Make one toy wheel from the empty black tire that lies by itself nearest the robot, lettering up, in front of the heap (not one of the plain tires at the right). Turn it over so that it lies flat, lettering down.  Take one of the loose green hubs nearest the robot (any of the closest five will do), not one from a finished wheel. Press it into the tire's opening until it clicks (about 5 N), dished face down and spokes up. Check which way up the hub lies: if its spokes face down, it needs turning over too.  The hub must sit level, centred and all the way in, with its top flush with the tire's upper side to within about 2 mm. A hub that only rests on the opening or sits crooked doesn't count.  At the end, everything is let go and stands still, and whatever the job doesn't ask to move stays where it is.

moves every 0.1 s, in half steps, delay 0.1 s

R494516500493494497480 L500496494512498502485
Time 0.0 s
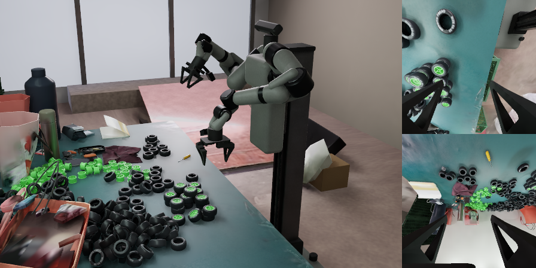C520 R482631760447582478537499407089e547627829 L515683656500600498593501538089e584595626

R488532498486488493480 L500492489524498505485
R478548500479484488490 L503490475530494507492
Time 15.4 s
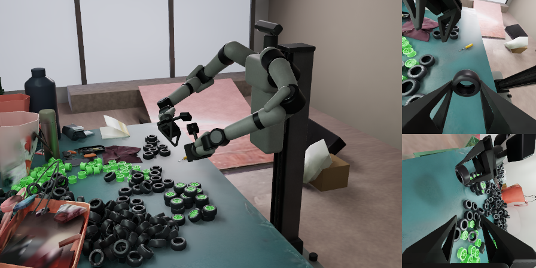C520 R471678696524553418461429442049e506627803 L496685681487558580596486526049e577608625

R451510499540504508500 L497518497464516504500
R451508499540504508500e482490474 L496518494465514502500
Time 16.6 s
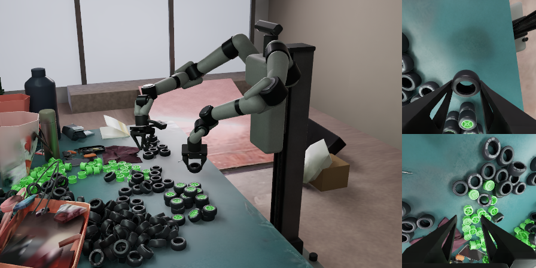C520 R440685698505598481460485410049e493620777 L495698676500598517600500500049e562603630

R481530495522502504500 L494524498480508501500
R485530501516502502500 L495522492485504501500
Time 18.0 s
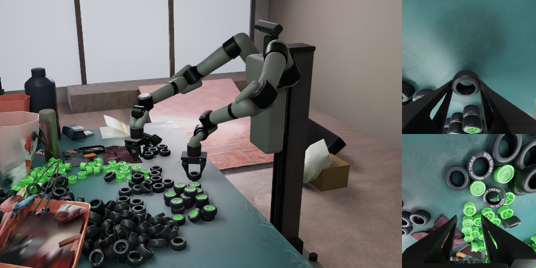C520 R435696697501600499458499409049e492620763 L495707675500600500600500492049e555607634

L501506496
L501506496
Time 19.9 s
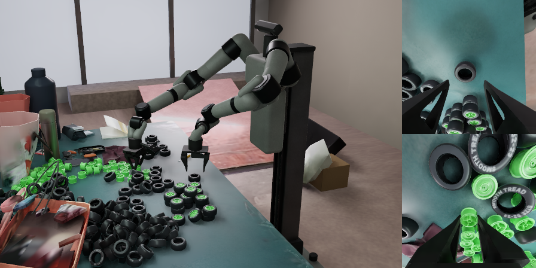C520 R432708699500600500459500409032e494624755 L496698673499600500600501492066e559601632

R500498496500500500493 L538462450
R500498494498500499493 L546468438
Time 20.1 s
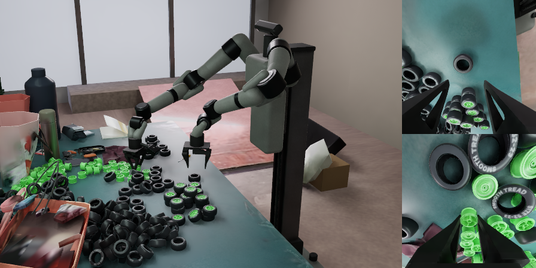C520 R432708699500600500459500409032e494624754 L498694670499600500600501492066e564596631

R501498496 L532476454
L529474457
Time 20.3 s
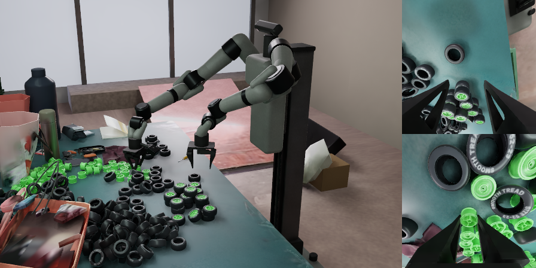C520 R432708698500600500459500409032e494624754 L503691663499600499600500493066e569593630

L536472456
L544470444
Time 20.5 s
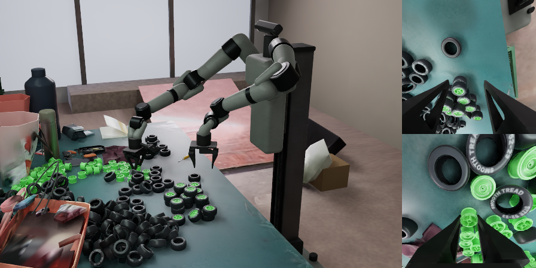C520 R432708698500600500459500409032e494624754 L505689661499600500600501492066e574590629

L531478452
R499490502 L531476458
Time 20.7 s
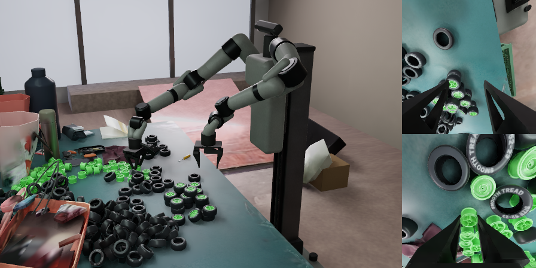C520 R432708698500600500459500409032e494624754 L509687655500600500600500493066e579586629

R499480502 L538472456
R499474502 L545466442
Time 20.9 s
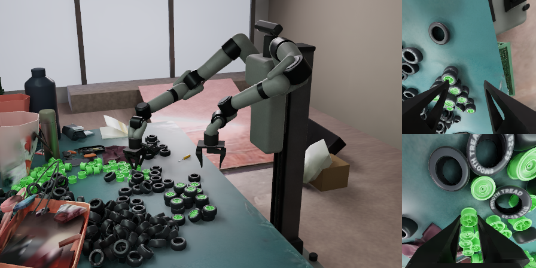C520 R432707698500600499459499409032e494624755 L512685652500600501600500492066e584584629

R496476505 L531476452
R498458506 L531476456
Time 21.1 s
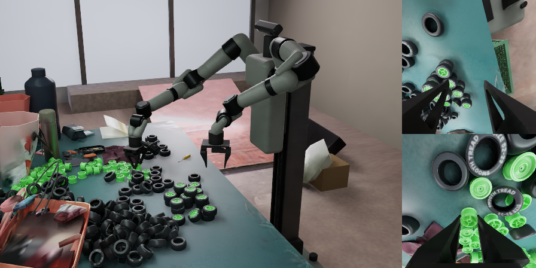C520 R432705697500600498459499409032e493623756 L516682646500600500600501493066e589581630

R504440506 L536474454
R500428504 L543470441
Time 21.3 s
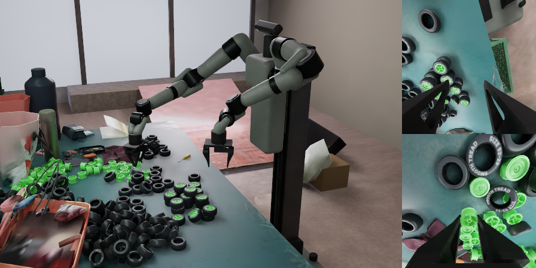C520 R433701697501600499459499409032e493622758 L519680643500600501600501492066e593579631

R522446498 L532476450
R552468492 L524484464
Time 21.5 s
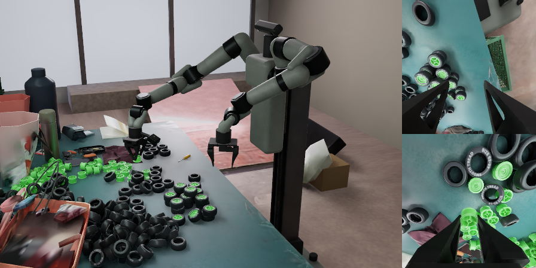C520 R433694696499600498459498409032e492619762 L523678638499600501600501492066e598577633

R571482486 L519486473
R566490488 L511490483
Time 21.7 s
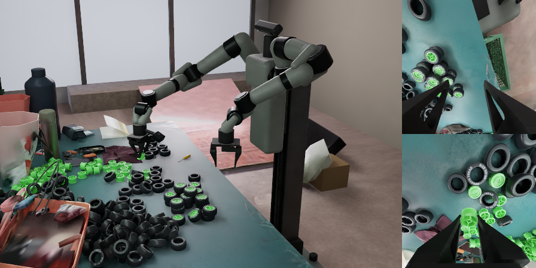C520 R440692694499600498460498409032e492618766 L525677636500600501600501492066e600576633

R564496490 L505494487
R570498485 L501496496
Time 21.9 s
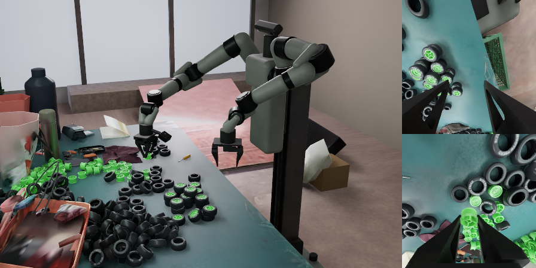C520 R446691692499600498459498409032e493618769 L526676634500600501600500493066e601576634

R547498490 L501496496
R544498491 L500496496
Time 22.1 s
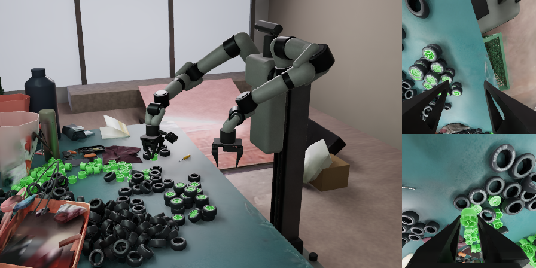C520 R453691690499600498460498408032e493618771 L526676634500600501600500493066e602576634

R555500491 L499496497
R577500482
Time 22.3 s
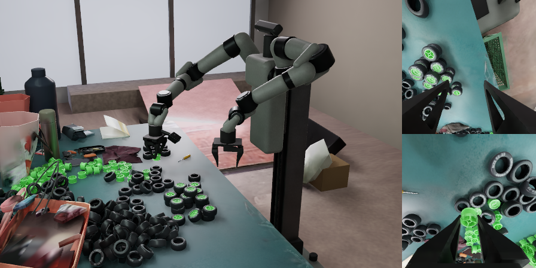C520 R456691689499600499458498409032e493618771 L526676634500600500600500493066e602576634

R550496487
R545498489
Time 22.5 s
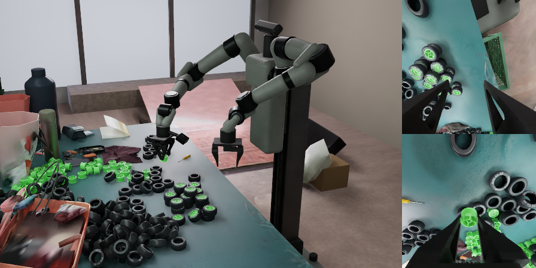C520 R464691686499600498460498409032e493618772 L526676634500600500600500493066e602576634

R556500487e500488489
R579500478e499488485
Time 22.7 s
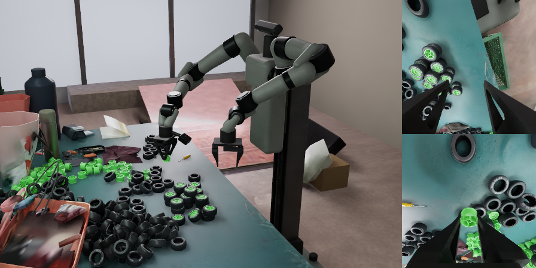C520 R467691686499600499458499409032e494618771 L526676634500600500600500493066e602576634

R549492478
R536496477
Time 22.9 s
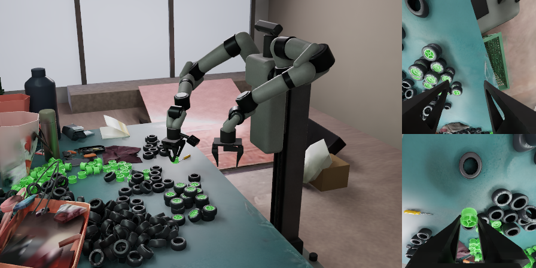C520 R475692684500600500459501409032e494617771 L526676634500600500600500493066e602576634

R537508482
R543514482
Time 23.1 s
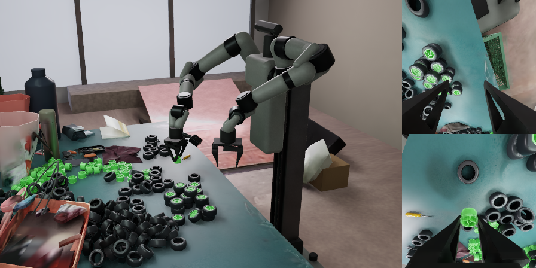C520 R478692683500600500458500409032e494617770 L526676634500600500600500493066e602576634

R537508480
R527506485
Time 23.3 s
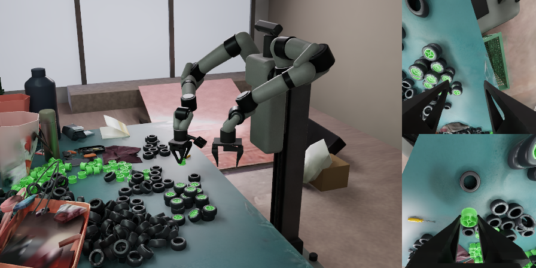C520 R482693681501600500458501409032e494618768 L526676634500600500600500493066e602576634

R519506490
R517508489e499494487
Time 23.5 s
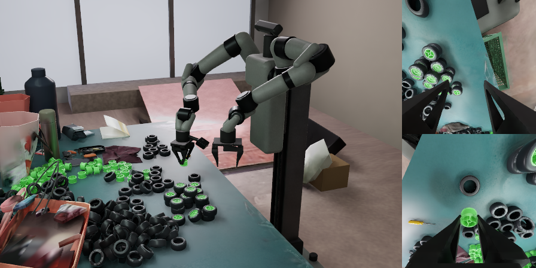C520 R484694681501600500458500409032e494619768 L526676634500600500600500493066e602576634

R512508490e499494487
R511506493
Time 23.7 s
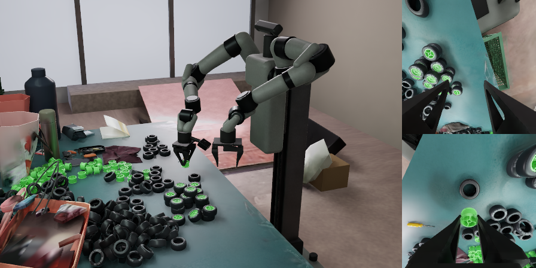C520 R486695680500600500459500409032e494619767 L526676634500600500600500493066e602576634

R505504493
R507508494
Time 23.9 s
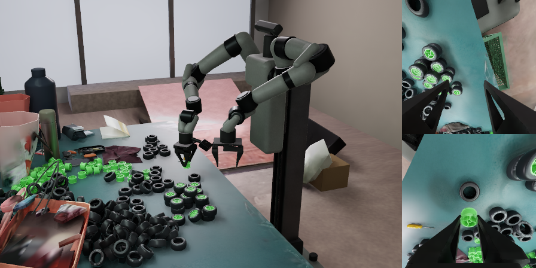C520 R486695679500600500459500409032e494619766 L526676634500600500600500493066e602576634

R509510493
R510508495
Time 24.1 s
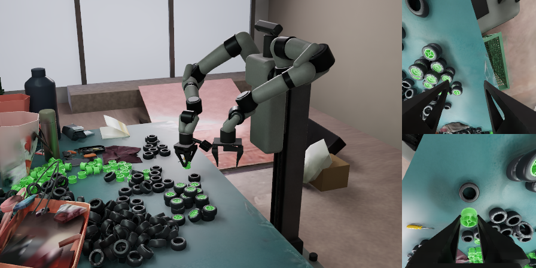C520 R487696679500600500459500409032e494619766 L526676634500600500600500493066e602576634

R507506498
R505504498
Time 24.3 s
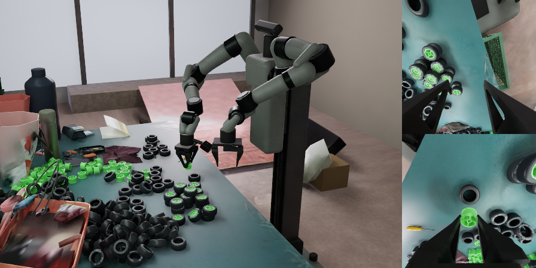C520 R488696679500600500459500409032e494619765 L526676634500600500600500493066e602576634

R503502497
R503502497
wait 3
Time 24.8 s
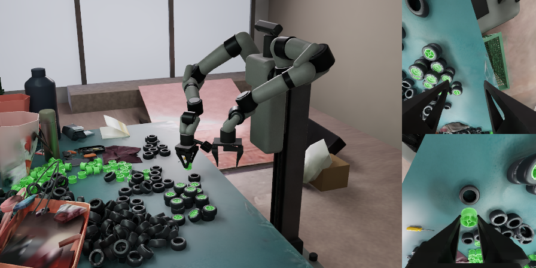C520 R488696678500600500459500409032e494619765 L526676634500600500600500493066e602576634

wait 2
R503502499
R508504496
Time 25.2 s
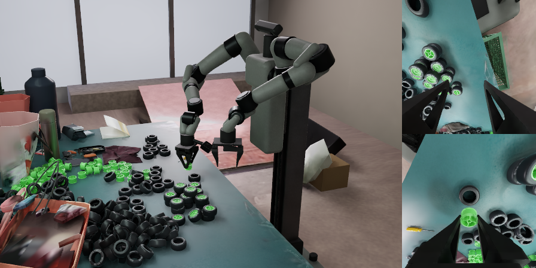C520 R488697678500600500459500409032e494620765 L526676634500600500600500493066e602576634

R510506495
R510504495
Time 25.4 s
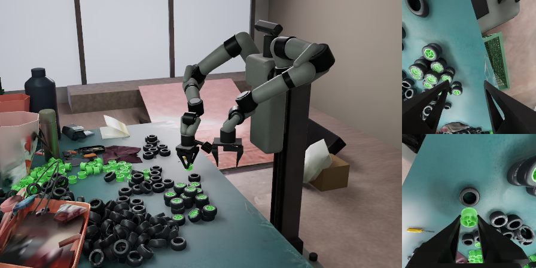C520 R489697678501600500459500409032e494620764 L526676634500600500600500493066e602576634

R508504495
R507504494
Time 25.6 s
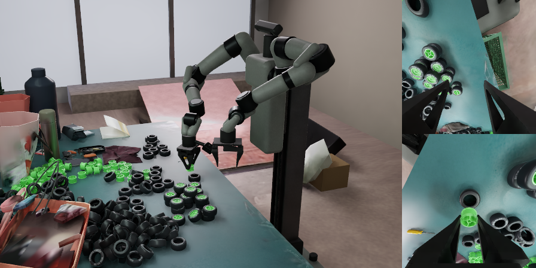C520 R490698678501600500459500409032e495620764 L526676634500600500600500493066e602576634

R509504493
R507504494
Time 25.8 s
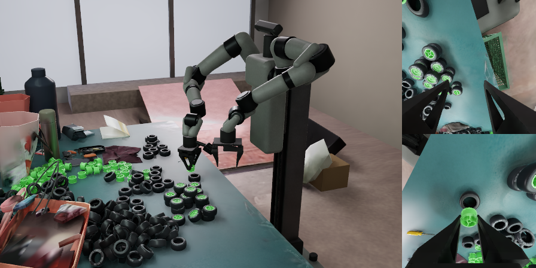C520 R491698677501600500459500409032e495621763 L526676634500600500600500493066e602576634

R508504496
R508504495
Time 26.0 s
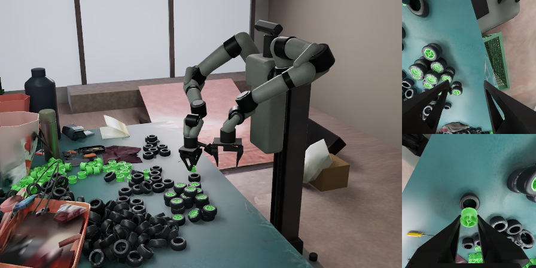C520 R492699677501600500459500409032e495621763 L526676634500600500600500493066e602576634

R508504495
R509504493
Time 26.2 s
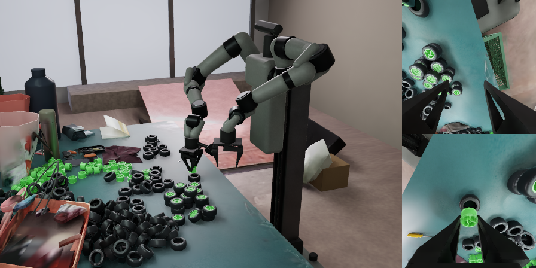C520 R493699676501600500459500409032e495622762 L526676634500600500600500493066e602576634

R504506495
R503510497
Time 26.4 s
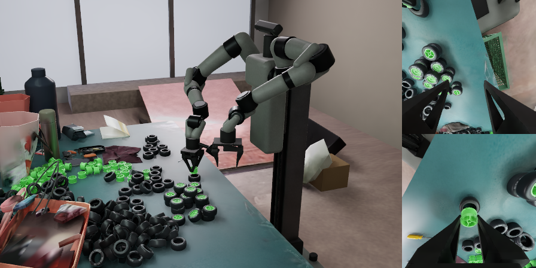C520 R494700676501600500459500409032e495622762 L526676634500600500600500493066e602576634

R503510497
R503510499
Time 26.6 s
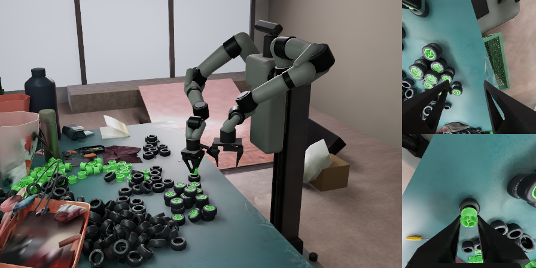C520 R494701676501600500459500409032e495623761 L526676634500600500600500493066e602576634

R499510497
R496512499
